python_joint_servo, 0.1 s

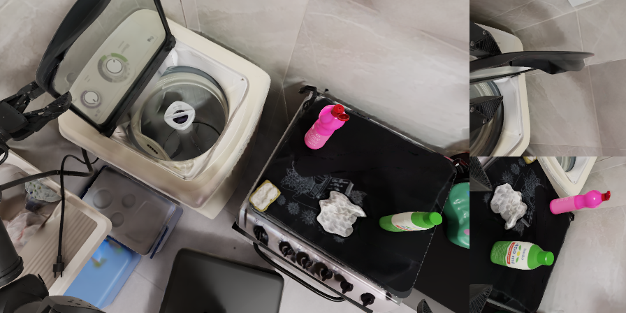R joints 32 -24 -80 -153 -19 73 79, 268 -445 246, 77 29 -57, 36 -93 1, 108. L joints 7 44 50 -111 23 44 -56, 464 547 271, 91 -28 -30, -33 -93 -13, 51. Camera 246 20 899, 27 8 -96, 28 -96 0
right.servo_j([0.551, -0.412, -1.393, -2.669, -0.326, 1.282, 1.372])
right.gripper.move(0.108)
left.servo_j([0.131, 0.760, 0.875, -1.934, 0.403, 0.766, -0.979])
left.gripper.move(0.051)

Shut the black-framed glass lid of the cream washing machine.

left.servo_j([0.159, 0.749, 0.866, -1.989, 0.387, 0.750, -0.973])
left.gripper.move(0.050)
